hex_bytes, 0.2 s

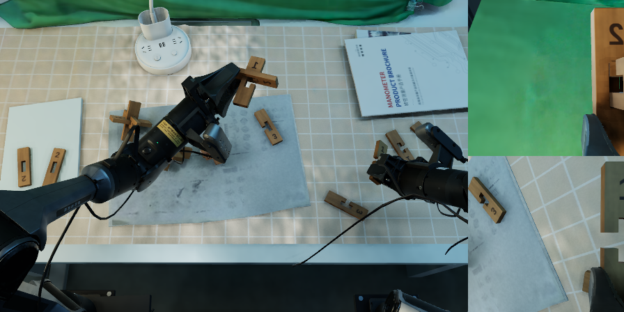R 276 744 274, -40 80 44, 77 55 -32, 24. L -4 586 386, 71 -16 69, 19 98 3, 25. Camera 855, 0 92 38, 100 0 0

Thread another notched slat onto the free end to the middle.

7C26437E59307DCB1FFFF800800800800800800FFF
